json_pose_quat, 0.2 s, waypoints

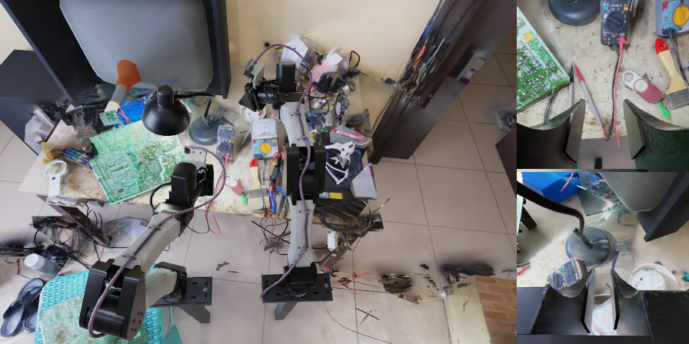R 575 -30 216, 49 82 -30, 87 -50 5, 18. L 324 103 120, 88 -16 -45, -18 -98 2, 49. Camera -181 -40 948, 53 -4 -85, -4 -100 2
{"right": {"position": [0.575, -0.030, 0.216], "rotation": [0.279, -0.690, -0.418, -0.521], "gripper": 0.018}, "left": {"position": [0.324, 0.103, 0.120], "rotation": [0.053, 0.849, -0.072, 0.521], "gripper": 0.049}}

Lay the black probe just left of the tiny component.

{"right": {"rotation": [0.279, -0.689, -0.418, -0.522]}, "left": {"position": [0.324, 0.107, 0.119], "rotation": [0.044, 0.854, -0.067, 0.513], "gripper": 0.050}}
